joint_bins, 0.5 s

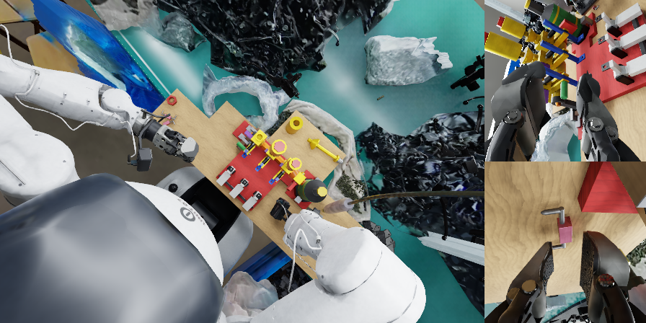R joints -145 90 90 -120 -13 13 18, 318 -294 69, 22 -21 -95, 96 23 17, 22. L joints 26 -2 24 -125 104 21 37, 199 130 240, 20 -97 -15, -57 1 -82, 24. Camera 241 -31 985, 6 6 -100, 69 -73 0

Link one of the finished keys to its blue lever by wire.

121 127 127 134 127 129 127 47 128 128 128 128 128 128 128 54
